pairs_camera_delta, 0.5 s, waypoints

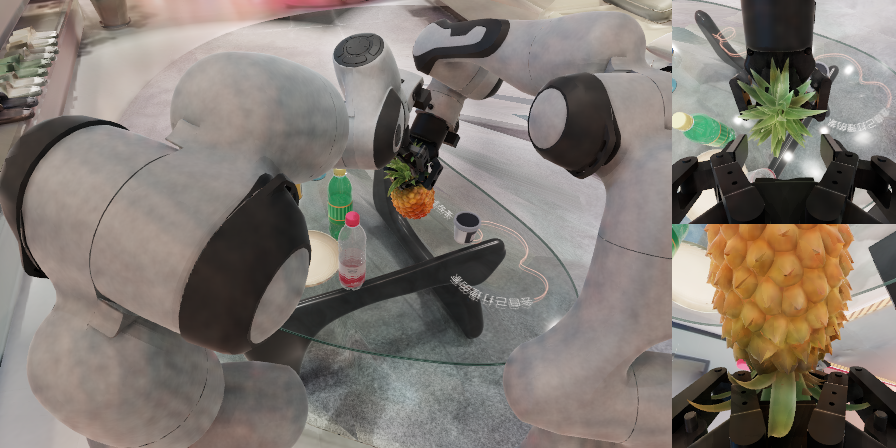R 142 -80 995, -42 90 7, 79 40 -46, 0. L 123 -121 909, 28 34 90, 81 42 -42, 66. Camera 879, -2 -74 -68

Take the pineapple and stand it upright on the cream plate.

R: position x=+0 y=-1 z=+0 rotation rx=-0.1 ry=+0.1 rz=+0.1 grip=-1 | L: position x=+15 y=-1 z=+40 rotation rx=-1.5 ry=-0.9 rz=+0.4 grip=-1
